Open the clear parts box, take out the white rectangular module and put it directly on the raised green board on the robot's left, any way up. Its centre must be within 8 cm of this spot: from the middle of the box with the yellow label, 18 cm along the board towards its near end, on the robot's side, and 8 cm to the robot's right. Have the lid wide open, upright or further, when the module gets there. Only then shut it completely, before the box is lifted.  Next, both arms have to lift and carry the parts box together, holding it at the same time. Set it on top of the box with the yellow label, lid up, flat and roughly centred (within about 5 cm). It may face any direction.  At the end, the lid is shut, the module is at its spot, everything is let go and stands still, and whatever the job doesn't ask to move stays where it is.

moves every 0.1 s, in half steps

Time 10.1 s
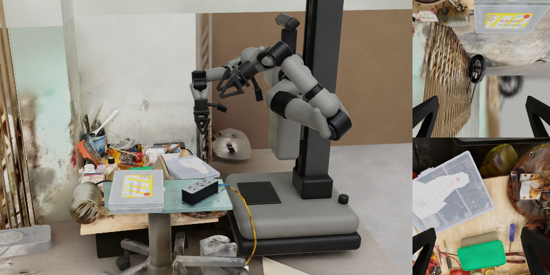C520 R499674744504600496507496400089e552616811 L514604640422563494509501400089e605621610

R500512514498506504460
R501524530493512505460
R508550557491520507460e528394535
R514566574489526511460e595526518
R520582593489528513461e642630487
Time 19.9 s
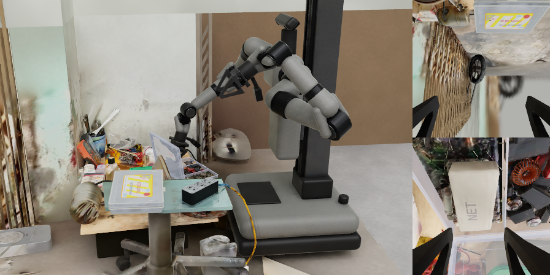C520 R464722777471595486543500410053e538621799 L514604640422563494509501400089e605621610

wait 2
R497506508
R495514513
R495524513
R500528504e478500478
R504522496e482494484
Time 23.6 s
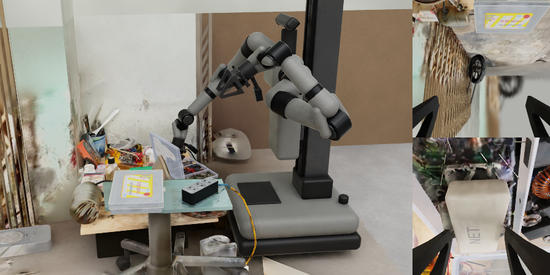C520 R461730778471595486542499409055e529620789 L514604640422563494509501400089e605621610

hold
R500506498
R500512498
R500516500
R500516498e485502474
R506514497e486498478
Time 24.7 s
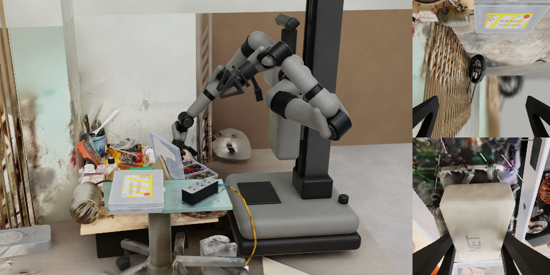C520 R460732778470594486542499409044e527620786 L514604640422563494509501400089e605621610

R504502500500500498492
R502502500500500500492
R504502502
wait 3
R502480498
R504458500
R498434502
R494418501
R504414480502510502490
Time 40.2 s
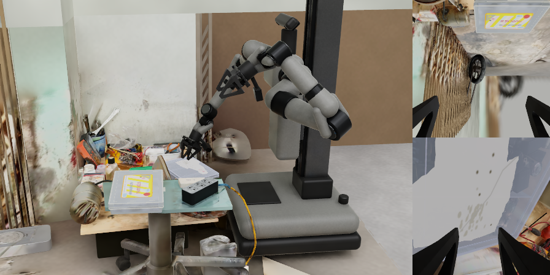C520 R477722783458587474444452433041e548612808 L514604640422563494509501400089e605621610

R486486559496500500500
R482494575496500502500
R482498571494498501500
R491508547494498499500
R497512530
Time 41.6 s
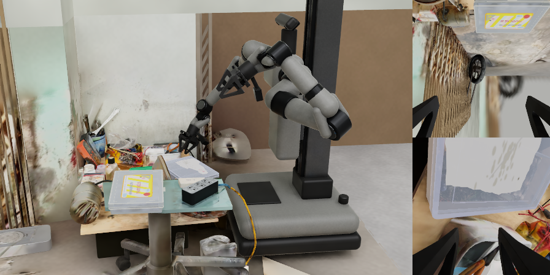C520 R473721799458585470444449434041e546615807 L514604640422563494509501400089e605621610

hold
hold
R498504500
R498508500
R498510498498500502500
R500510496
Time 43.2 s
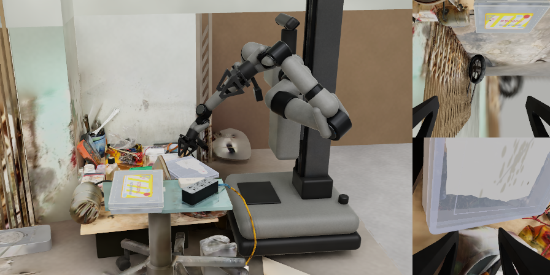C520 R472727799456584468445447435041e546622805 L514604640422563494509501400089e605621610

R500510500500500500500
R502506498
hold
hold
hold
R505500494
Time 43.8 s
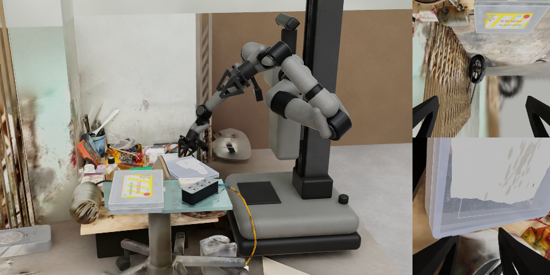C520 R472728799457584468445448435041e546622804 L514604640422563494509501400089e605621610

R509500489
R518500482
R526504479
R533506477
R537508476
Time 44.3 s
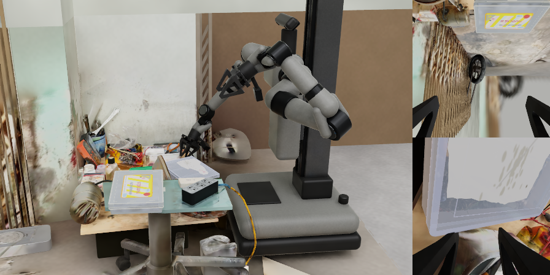C520 R475726797454583469446447435041e549619807 L514604640422563494509501400089e605621610

R541510474
R541510474
R539510474e521496512
R539510474e521498512
R534514482499500494500
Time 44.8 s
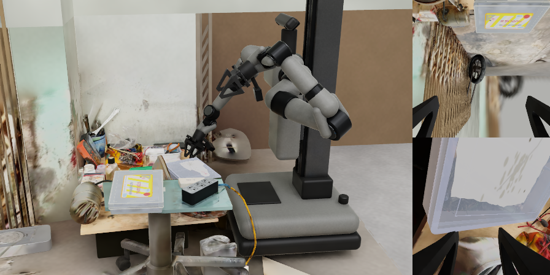C520 R480726793454583469447446435041e552617809 L514604640422563494509501400089e605621610

R526514487499500494500
R519514488499500494500
R519514488499500494500
R519514488499500494500
R519514488499500494500
R519512490
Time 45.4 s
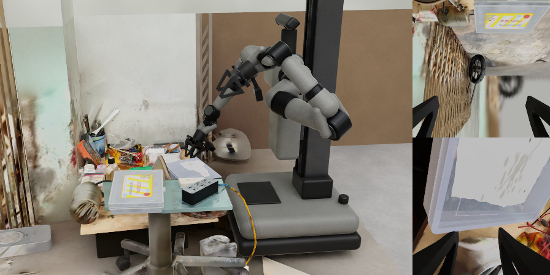C520 R480726793454583469446446435041e552616809 L514604640422563494509501400089e605621610

R519512490
R519512490 Le500500500
R517512490 L496500498504498500500e498502500
R513510491 L492500497506498501500e496502500
R511508491 L488498495510498499500e494502497
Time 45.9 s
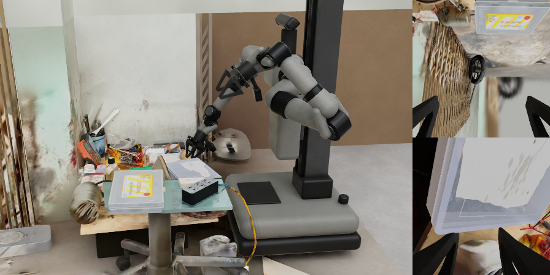C520 R482726793455584469445447435041e553616809 L513604640423563495509503400089e605621610

R509508491 L485496494514496500500e492504497
R507506493 L479494492518494500500e490506497
R507506493 L475494487522492502500e490508499
R507506493 L473494485524492503500e490510499
R509506493 L471494485526492501500e486510497
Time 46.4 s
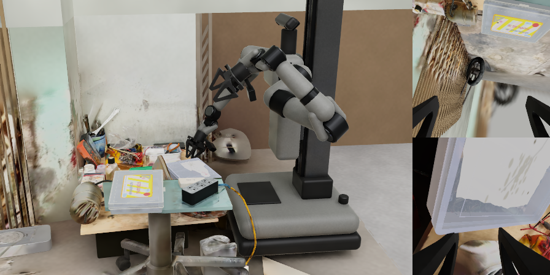C520 R482726793455584469445447435041e553616809 L508605638424564501514518403089e603623609

R509506493 L465492484528492501500e482510496
R507506493 L462492482532490501500e480510496
R507506491 L460494482534490502500e480512496
R507506493 L456496481534490500500e478512498
R507506493 L454498483536490500500e474512497
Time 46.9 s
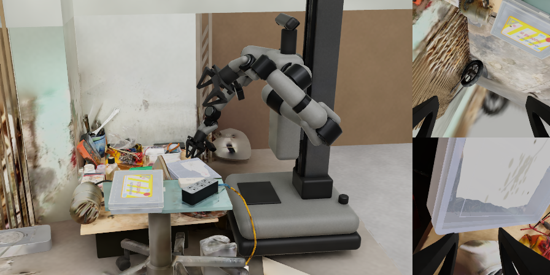C520 R482726793455584469445447435041e553616809 L497605634424564514523546414089e597626608

R507506493 L449498485536490500500e472514497
R507506493 L447500486536488498500e470514497
R507506493 L443502488538488498500e468512497
R507506491 L441504492538490498500e468512499
R507506493 L438512495539490496500e466512500
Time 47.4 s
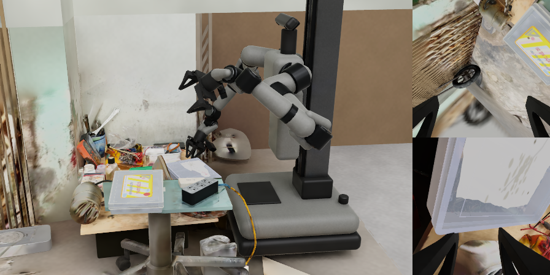C520 R482726793455584469445447435041e553616809 L483609632425560528532570436089e590629607

R507506493 L438514501537490496500e464512500
R507506493 L437516507537490494500e462512502
R507506491 L434520513535490492500e459510504
R507506491 L433522521533490491500e457508503
R507506493 L434526531533492489500e457506505
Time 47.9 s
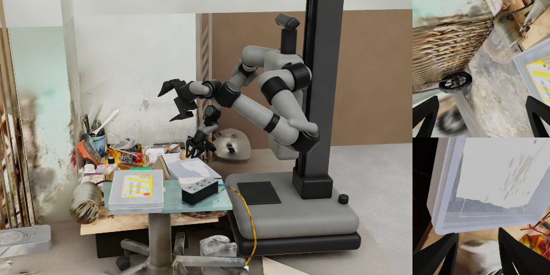C520 R482726793455584469445447435041e553616809 L467617636428556541544582464089e580632608

R507506493 L435530539531492489500e455506507
R507506493 L439534546527492489500e455504507
R507506493 L442536556524494486500e455502509
R507506493 L447538565522496486500e453498511
R507506491 L452538573520496486500e453496511
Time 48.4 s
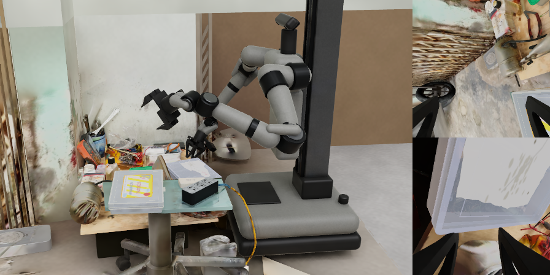C520 R482726793455584469445447435041e553616809 L453629651434556550557580485089e569632610

R507506493 L459540580516496486500e454494513
R507506493 L467542585512498485500e454494515
R507506493 L474544590508498485500e454492515
R507506493 L484546591504498484500e456488515
R507506493 L494546594500500486500e458486518
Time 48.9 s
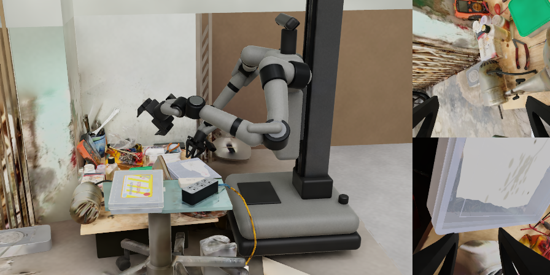C520 R482726793455584469445447435041e553616809 L448644674444563554570570491089e559631614

R507506493 L500546591497502488500e460486518
R507506493 L509548589495502489500e462484518
R507506493 L517548584491502491500e464482518
R507506493 L526548579489502493500e466480518
R507506491 L529546571487502495500e468480519
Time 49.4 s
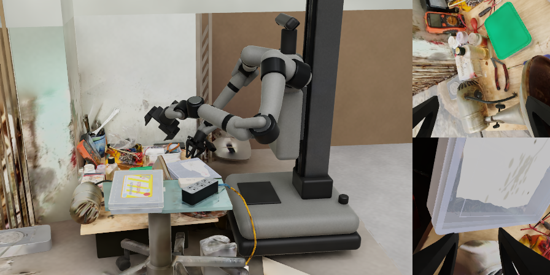C520 R482726793455584469445447435041e553616809 L454659697453572550578561485089e550627618

R507506493 L533548564485502494500e470478519
R507506493 L538546556482504498500e472478517
R507506493 L541544547482504500500e474478515
R507506493 L542544539482504500500e476478516
R507506493 L541542529480504502500e478478516
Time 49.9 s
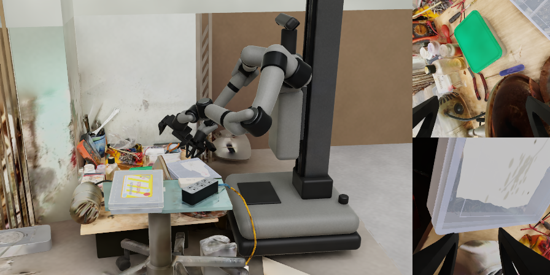C520 R482726793455584469445447435041e553616809 L467674710458582540579554472089e544622622

R507506493 L540538520479506504500e480478514
R507506493 L539534514481506506500e483478512
R507506493 L536532506481504506500e485478512
R507506493 L534530502483506506500e487480511
R507506493 L530524499483506508500e487482511
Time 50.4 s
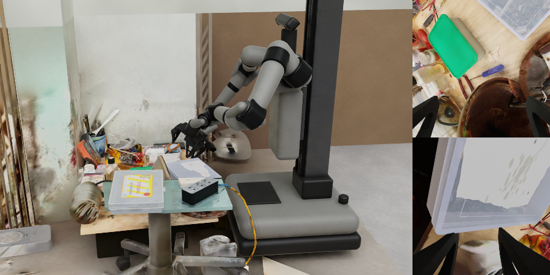C520 R482726793455584469445447435041e553616809 L478684712458586528576550459089e540617625

R507506493 L527522493483504508500e489482511
R507506493 L525520495485504508500e489484509
R507506493 L519516492487504509500e491486507
R507506493 L517512492489504507500e493486505
R507506493 L511508491491504505500e496488504
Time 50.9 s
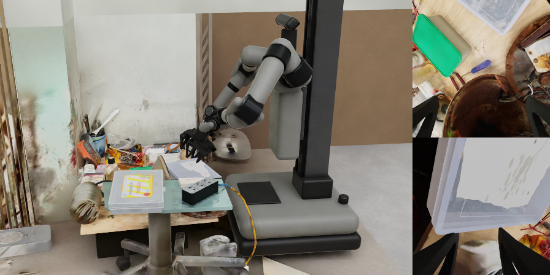C520 R482726793455584469445447435041e553616809 L485689711455587520572548450089e538614627

R507506493 L507506491493502505500e496490504
R507506493 L505504492495502506500e496492504
R507506493 L502504496e498496502
R507506493 Le498498502
R507506493
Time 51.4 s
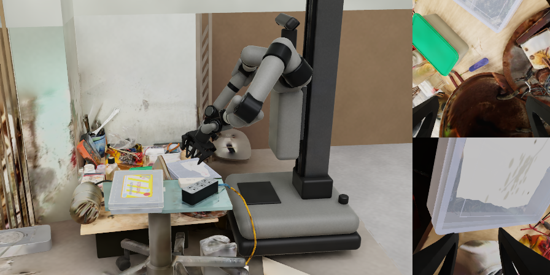C520 R482726793455584469445447435041e553616809 L486690709454587518570548448089e538613627

R507506493
R507506491
R507506493
R507506493
R507506493
R507506493
R507506493
R502502500 L503518508500494502460
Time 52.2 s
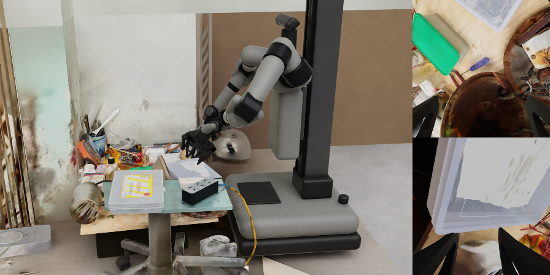C520 R482726793455584469445447435041e553616809 L486690709452586517570549449082e538614629

R497498508 L506538519502490504460
R493480509 L516562536506486505468
R489462513 L524578543510482505488
R470454501497490506500 L525582547510480505500
R446454494493482509500 L525582547510482505500
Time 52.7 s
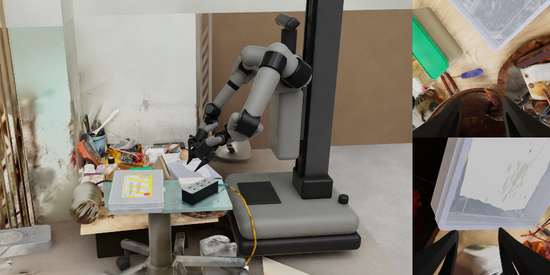C520 R484724791461585464446448434041e552615809 L488706716444582513573556461042e539631639

R424464482489476513500 L521578549510482505500
R412474475486472517500 L519578546510480505500
R430486480490480515500e477562469 L512558537510482505500
R449494487493490509500e487550474 L513544532508486503500
R474496497495496506500 L506522515504492500500
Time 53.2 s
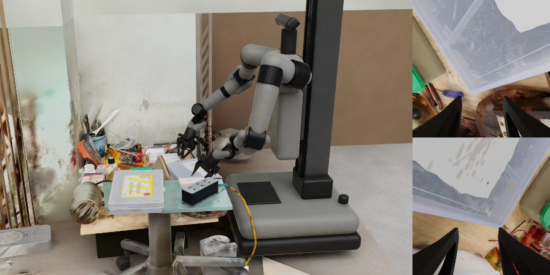C520 R471722786463579451463439430041e547626804 L491722724439579510575561474042e546647651

R487496507 L499504506
R483488510 L498498502
R482484516501502506500 L496498500
R482484514502502504500 L496498500
R480484514502504504500 L496498500
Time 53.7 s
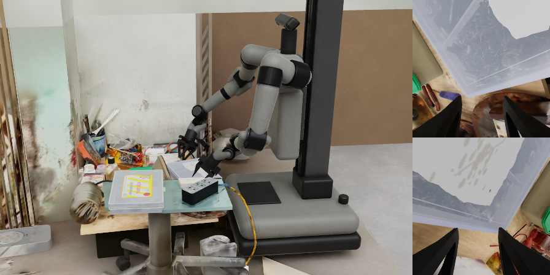C520 R472723785464578449463438431041e547628803 L492723724439579509575561475042e547648652

R483486510
R487490511
R491492509
R495496506
hold
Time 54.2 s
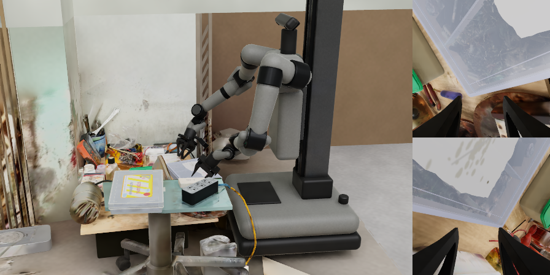C520 R471722786463578450462438431041e547627803 L491722724439579509575561475042e547648652

hold
hold
hold
R510502499500494500500 L502502500500504500500
R520502498500490500500 L502502500500506500500
R516508498500492500500 L502510502
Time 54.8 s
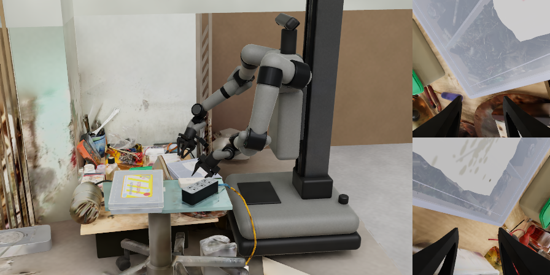C520 R471722787463578450465438429041e547627803 L492722725440579511575561475042e547648652

R510516497 L500518498
R507528495e508540483 L500524498
R505534494e507548477 L502526500
R511538493 L506526503
R517540488 L502522504
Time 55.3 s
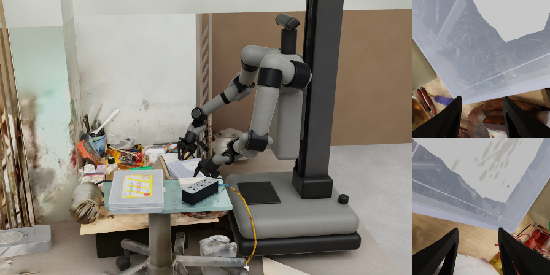C520 R472728787464579450466439428041e547634799 L491728724440579510575561474042e548649653

R509530491 L500518504
R500520496 L502516504
R500516496e500522484 L501510506
R503512494e505518490 L502506504
R513514493 L504506502
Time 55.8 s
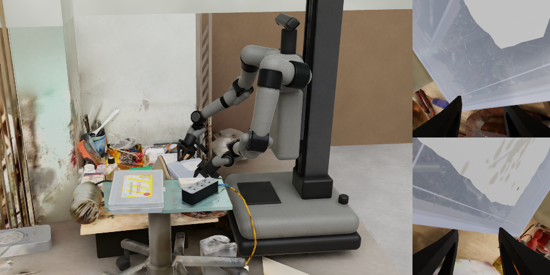C520 R471730788462577450466438429042e546637796 L491730724439579510575561474042e549650654

R513510493 L504506500
R513510493 L504506500
R513510493 L504506500
R513510493 L504506500
R511510495 L504504500
R511510495 L504504500
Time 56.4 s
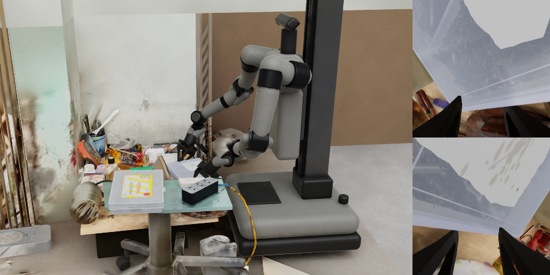C520 R471730788462578450467438429042e546637796 L491730724439578511574562474042e549650654

R513502489 L502500504
R514494483 L499496510
R514498481498498498500 L498494518502502500500
R508500485498500500500 L497490526
R504502478494500501500e517518496 L497486532504504500500
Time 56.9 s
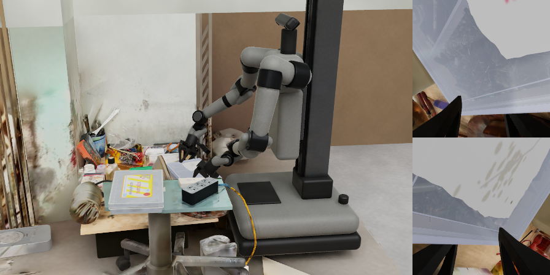C520 R473730785464578450466438429042e550637799 L490730726439579510574561474042e548650655

R507502469492498501500e515522492 L496480542508504501500
R519504472492498499500 L492480541508512501500
R531500475492498499500 L490482541508522501500
R529504469488498499500 L493480550510520501500
R521506454486496497500 L496474554510512503500
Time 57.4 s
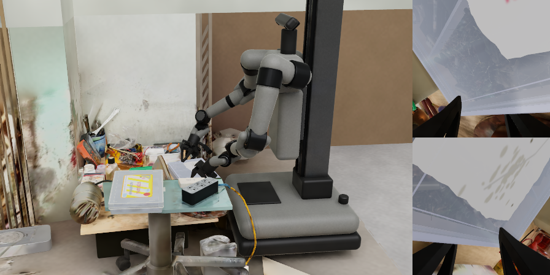C520 R476730786462579451466439428042e554638800 L488730726440579514573561469043e547649654

R515504439482494498500 L497466568514508503500
R516506427480494498500e512530481 L493458584515510506500
R512498427478494498500e514530483 L495452586517510506500
R510492427478494498500 L495446586517510506500
R512476427480494498500 L499432584517512506500
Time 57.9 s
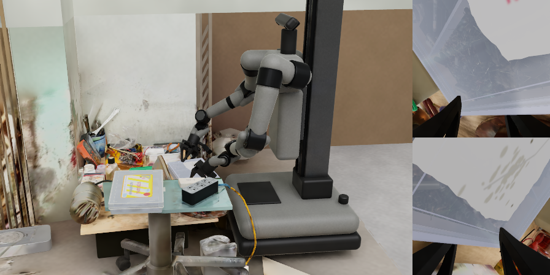C520 R475730787462579452466440428043e555640799 L488730727439578514572561469043e547649655

R512462429480494500500 L499418582517512506500
R509444431478492502500 L499402582517512508500
R503430438477492504500 L495388586519512510500
R499444438477492504500 L493404588519514510500
R503468436478494502500e511512495 L497428586519514510500
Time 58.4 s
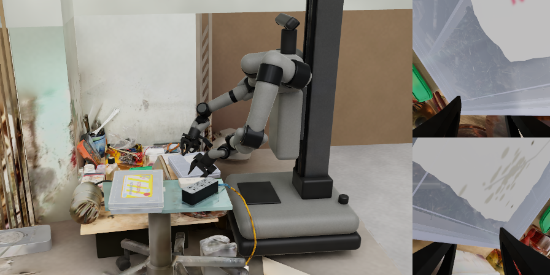C520 R477722787463580452465440428044e560635805 L487721726440579513573561469043e544645652

R507482432478494500500e509520489 L501442583517512508500
R503482432478494502500 L501444583517512508500
R499478432477492504500 L501444583519512508500
R497476431477492504500 L499442582519512508500
R497476431477492504500 L499442584519514508500
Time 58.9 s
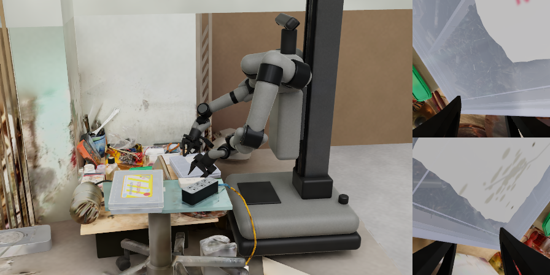C520 R478723786464580452464441428044e561636805 L488722726441579513574560469043e544645651

R497476433477494504500 L499442584519514508500
R495476433477494504500 L499442584519512508500
R491458437479494504500 L495426582519514508500
R486440440479494504500 L488410577517514508500
R475410435479492506500 L478384570517514510500
R469392430481490506500 L475368564517514510500
R464372426481490506500 L470352555515514510500
